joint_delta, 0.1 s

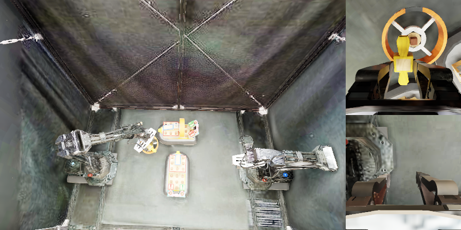R joints -1 -45 45 0 89 89, 1 -333 200, -1 1 -100, 0 100 1, 45. L joints 27 -3 32 -5 58 -118, 119 172 96, -5 -8 -100, 83 -56 0, 31. Camera -219 19 1228, 44 2 -90, 3 -100 0

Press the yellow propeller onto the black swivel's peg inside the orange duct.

R500500500500500500501 L531500499503495485469
